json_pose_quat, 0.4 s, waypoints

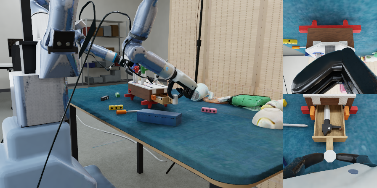R 412 -224 73, 9 63 -77, 99 -13 1, 20, tips -6 97 113, -22 112 142, -25 79 89, -39 79 74, -58 82 68. L 462 166 127, -11 -81 -57, 99 -13 1, 18, tips 2 98 117, 24 114 143, 24 77 86, 39 75 74, 56 75 66. Camera -234 -966 266, 54 82 -18, 84 -55 0
{"right": {"position": [0.412, -0.224, 0.073], "rotation": [0.217, -0.708, -0.622, -0.256], "gripper": 0.020, "thumb": [-0.006, 0.097, 0.113], "index": [-0.022, 0.112, 0.142], "middle": [-0.025, 0.079, 0.089], "ring": [-0.039, 0.079, 0.074], "little": [-0.058, 0.082, 0.068]}, "left": {"position": [0.462, 0.166, 0.127], "rotation": [0.307, 0.668, 0.582, -0.347], "gripper": 0.018, "thumb": [0.002, 0.098, 0.117], "index": [0.024, 0.114, 0.143], "middle": [0.024, 0.077, 0.086], "ring": [0.039, 0.075, 0.074], "little": [0.056, 0.075, 0.066]}}

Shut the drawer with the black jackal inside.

{"right": {"position": [0.420, -0.157, 0.073], "rotation": [0.226, -0.706, -0.621, -0.256], "gripper": 0.000}, "left": {"position": [0.461, 0.165, 0.127], "rotation": [0.306, 0.668, 0.583, -0.347], "gripper": 0.000, "index": [0.024, 0.113, 0.142]}}
